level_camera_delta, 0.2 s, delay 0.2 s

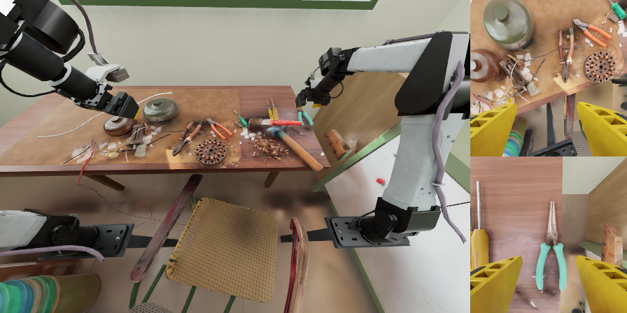R 360 395 572, -3 93 38, 100 1 5, 74. L -328 253 324, 14 93 33, 95 -3 -30, 84. Camera 459, 1 83 56, 100 -1 0

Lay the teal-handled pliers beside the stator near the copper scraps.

R502526499497503498501 L500500500500500500501
